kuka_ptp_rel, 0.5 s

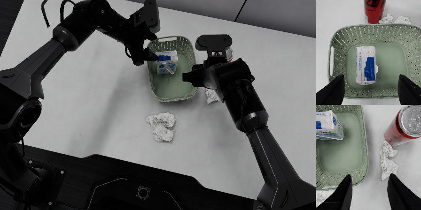R joints 32 105 -89 -8 57 19, 392 -88 196, 37 13 -92, 29 -96 -2, 35. L joints -15 114 -97 -36 59 68, 437 70 185, 19 -57 -80, -94 -35 3, 59. Camera 109 -31 847, 25 7 -97, 26 -96 0

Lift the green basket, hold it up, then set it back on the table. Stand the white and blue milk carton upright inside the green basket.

R: PTP_REL {A1 0.04, A2 0.09, A3 -0.29, A4 0.00, A5 0.22, A6 0.01}
R: GRIP(36.0)
L: PTP_REL {A1 0.04, A2 0.26, A3 -0.51, A4 0.10, A5 0.21, A6 -0.13}
L: GRIP(60.2)
